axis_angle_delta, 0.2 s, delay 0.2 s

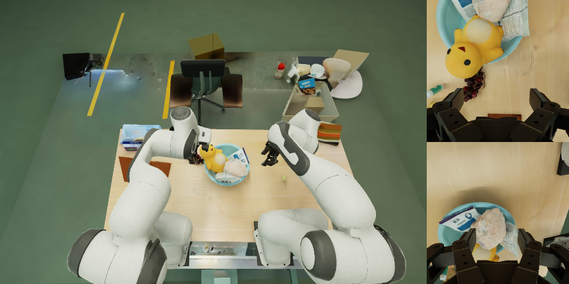R 311 -199 258, -12 37 -92, -98 12 18, 55. L 330 122 281, 0 -9 -100, -99 13 -1, 85. Camera -111 44 1237, 46 0 -89, -1 -100 0

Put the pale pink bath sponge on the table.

right position: -0.5 2.3 -4.9; rotation: 0.86 0.38 -0.35 12.4; gripper: 4.8
left position: 0.7 -8.0 -3.1; rotation: -0.58 0.33 -0.74 4.7
